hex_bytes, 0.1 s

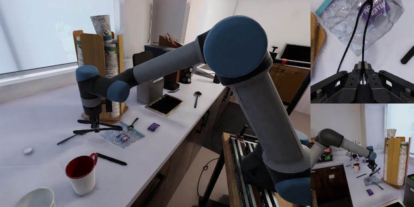R -238 468 561, -3 99 13, 27 13 -95, 4. Camera 536, 4 48 87, 100 -8 0

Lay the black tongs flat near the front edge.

97E80D80E7E67F3754FFF
